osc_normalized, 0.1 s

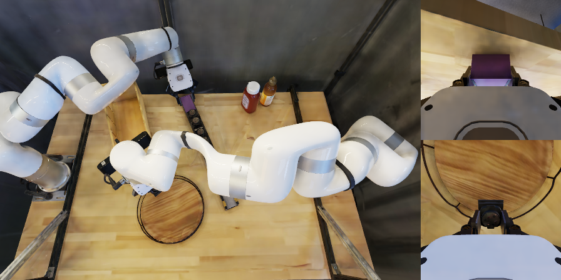R -77 128 106, 1 0 -100, -65 76 0, 32. L 325 28 27, -63 -22 -74, 34 -94 0, 54. Camera -285 -63 890, 43 -1 -90, -4 -100 -1

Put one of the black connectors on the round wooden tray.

[0.003, 0.001, -0.010, 0.000, 0.000, 0.000, 1.00, 0.000, 0.000, 0.000, 0.000, 0.000, 0.000, 0.72]
